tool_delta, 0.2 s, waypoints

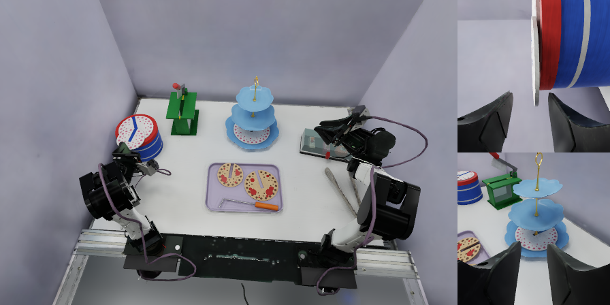R 334 647 561, -75 -12 65, 66 0 75, 31. L -399 777 550, 5 7 100, 0 100 -7, 43. Camera 921, 1 83 56, 100 -1 0

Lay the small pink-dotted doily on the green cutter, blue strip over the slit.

R500500500500500500501 L500500500500500500495
